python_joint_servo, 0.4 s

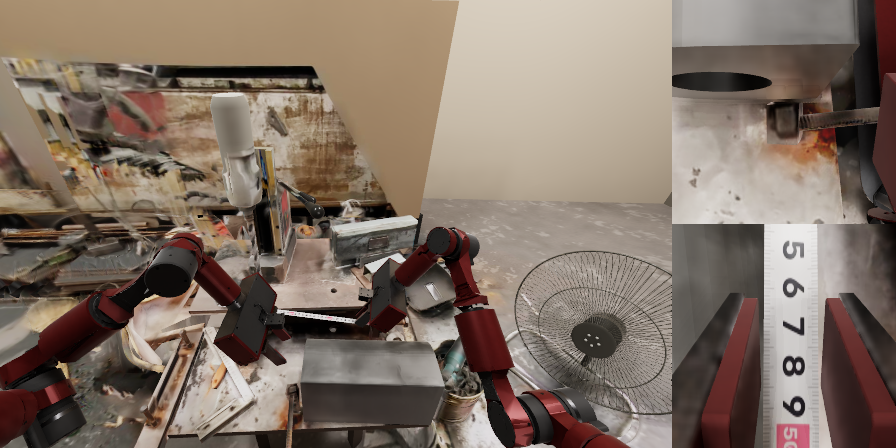R joints 149 -97 -94 -63 30 110 -59, 580 -72 204, 7 49 -87, 99 -15 -1, 15. L joints -131 -80 145 -111 -56 93 17, 475 108 235, -2 -50 -87, -100 4 0, 51. Torso joints 425. Base. Camera 87 0 781, 85 -1 -52, 0 -100 1
right.servo_j([2.598, -1.701, -1.649, -1.098, 0.532, 1.914, -1.026])
right.gripper.move(0.015)
left.servo_j([-2.291, -1.397, 2.529, -1.942, -0.978, 1.628, 0.292])
left.gripper.move(0.051)
torso.move(0.425)
base.move(0.000, 0.000, 0.000)

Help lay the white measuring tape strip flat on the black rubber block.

right.servo_j([2.554, -1.683, -1.627, -1.189, 0.536, 1.973, -1.035])
right.gripper.move(0.011)
left.gripper.move(0.050)
